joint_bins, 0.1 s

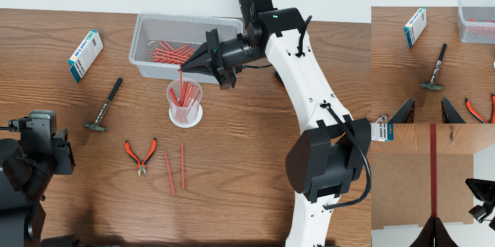R joints 16 122 117 -69 -65 108, 394 10 268, -11 91 -40, -99 -12 0, 3. L joints 9 33 35 -33 10 6, 246 271 230, 86 0 -50, 0 -100 0, 23. Camera 1 -2 858, 40 1 -91, 4 -100 0

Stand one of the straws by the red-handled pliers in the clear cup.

128 128 112 144 128 128 0 89 132 130 118 96 103 61
